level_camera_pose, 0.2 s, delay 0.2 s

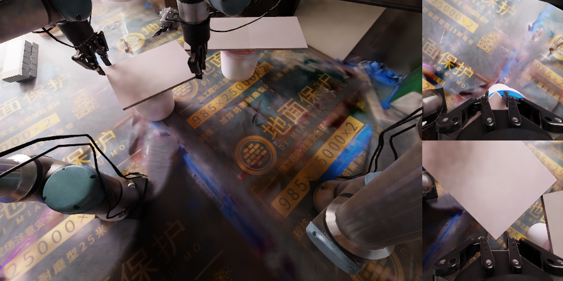R -45 414 461, 1 100 0, 23 0 97, 41. L -385 413 485, -2 100 0, 22 1 97, 41. Camera 651, -2 90 43, 100 2 0
R489604365501600500523500597041 L404603371498600500522501597041

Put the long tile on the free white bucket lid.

R481604365500600500529500596040 L398604377499600500528500596040
